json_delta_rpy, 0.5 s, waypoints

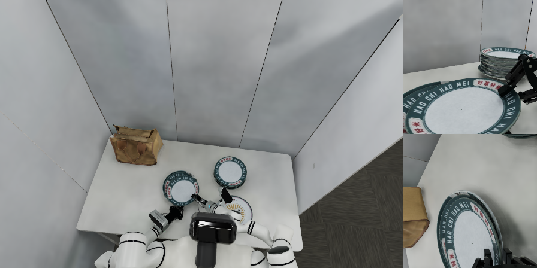R 340 77 62, 47 59 -66, -38 -54 -75, 22. L 296 138 36, 76 -55 -34, -59 -81 0, 0. Camera -94 24 1387, 54 3 -84, 8 -100 2

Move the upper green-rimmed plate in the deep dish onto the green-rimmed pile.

{"right": {"position": {"x": -2.4, "y": 5.0, "z": -0.3}, "rotation": {"roll": 4.3, "pitch": -2.2, "yaw": -0.2}, "grip": 0.00}, "left": {"position": {"x": 0.4, "y": -0.3, "z": 0.0}, "rotation": {"roll": 0.0, "pitch": 0.0, "yaw": -0.1}}}
